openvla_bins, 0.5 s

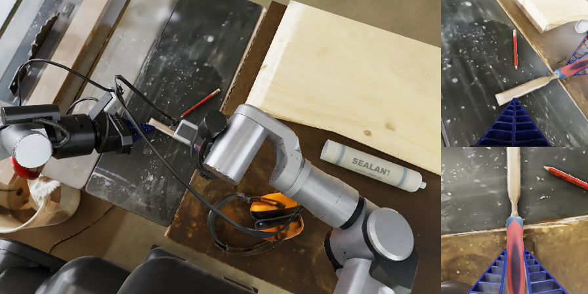R -13 20 877, -22 8 97, 47 -87 17, 25. L -166 -46 889, 77 -16 62, 54 69 -49, 0. Camera 891, 0 -20 -98

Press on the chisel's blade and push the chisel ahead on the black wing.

127 128 133 128 128 128 0 129 129 132 128 128 128 0
